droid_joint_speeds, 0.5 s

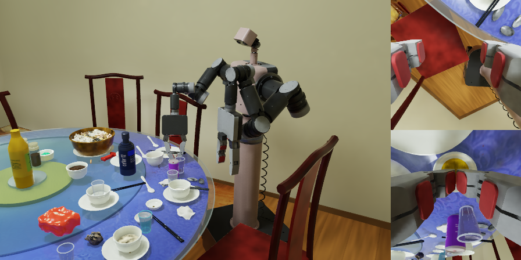R joints -42 110 -149 65 34 -86 -6, 454 -24 15, 11 31 -94, -94 34 1, 12. L joints -148 -72 115 -115 -72 147 -72, 344 424 169, 1 -1 -100, 3 -100 1, 106. Camera 951 1677 850, -32 -88 -34, -94 34 0

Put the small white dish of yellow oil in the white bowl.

[0.01, 0.01, 0.00, -0.04, 0.00, 0.02, -0.01, 0.89, 0.00, 0.00, 0.00, 0.00, 0.00, 0.00, 0.00, 0.00]
